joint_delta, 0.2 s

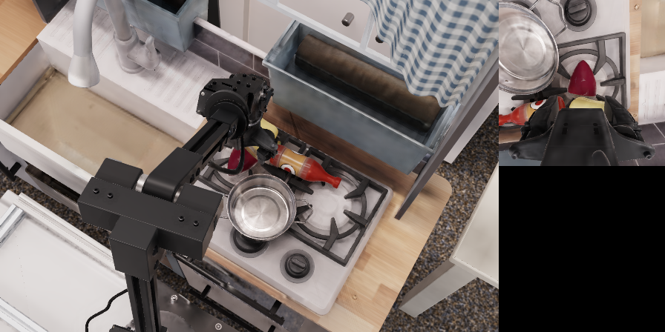R joints 13 15 26 0 51 -159, 309 67 69, 3 0 -100, 17 99 1, 56. Camera -5 -130 881, 32 20 -93, 53 -85 0

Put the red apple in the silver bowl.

R507531513503468506501
